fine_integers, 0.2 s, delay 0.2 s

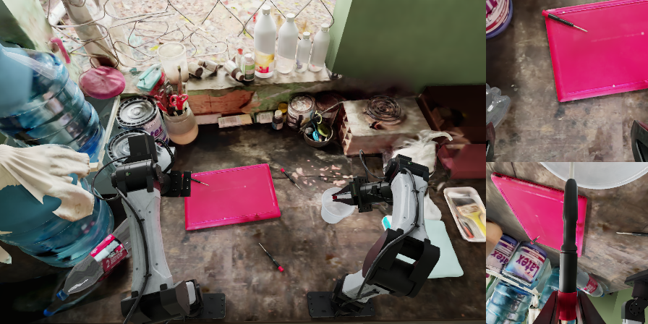R 271 -226 218, 25 68 -69, -92 -7 -39, 13. L 273 271 310, 43 -1 -90, -2 -100 0, 98. Camera -115 49 984, 57 2 -82, -1 -100 -3
27110,-22646,21822,-18435,14643,3226,1346,27303,27140,30995,30610,-266,6876,9820

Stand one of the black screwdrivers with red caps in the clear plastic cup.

27346,-23315,23050,-17972,14144,3067,0,27301,27136,31010,30608,-268,6884,9820
